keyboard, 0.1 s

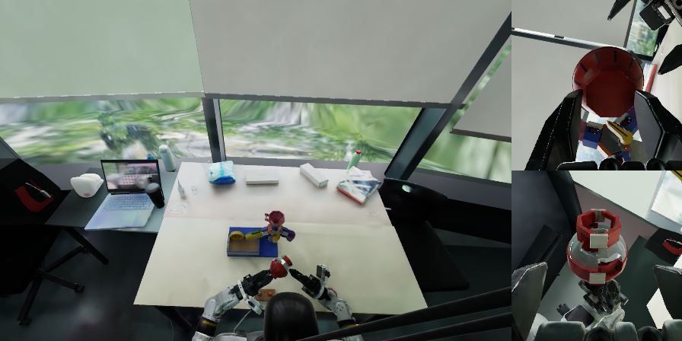R 145 851 310, -78 -49 38, -22 80 56, 79. L 56 831 300, 89 -22 40, 24 97 -1, 36. Camera 1016, 0 71 70, 100 0 0

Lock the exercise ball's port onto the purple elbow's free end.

R> a4 s1 e1 L> a3 q1 l1 x36
